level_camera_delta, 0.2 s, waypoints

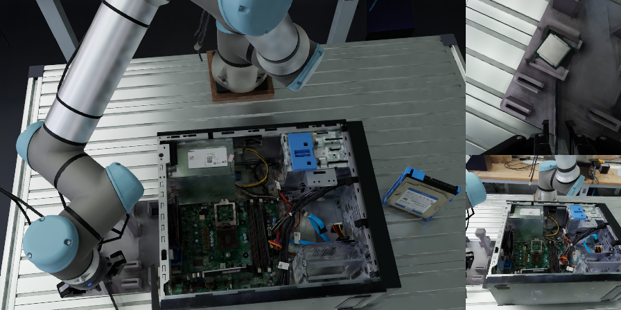R -268 931 190, 0 100 0, 86 0 50, 22. Camera 974, 0 89 46, 100 0 0

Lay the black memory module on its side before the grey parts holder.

R500505500500501499500
